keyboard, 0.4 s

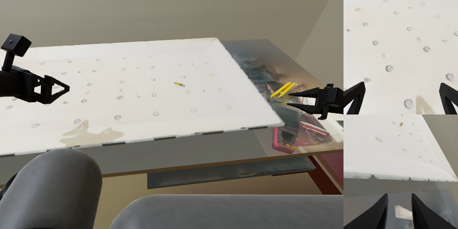R 396 367 424, -80 30 51, 19 -69 70, 28. L -335 286 394, 31 57 76, 92 0 -38, 89. Base. Camera 544, 0 72 70, 100 0 0

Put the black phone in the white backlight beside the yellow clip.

R> d64 f52 s52 i13 e8 l14 L> x1
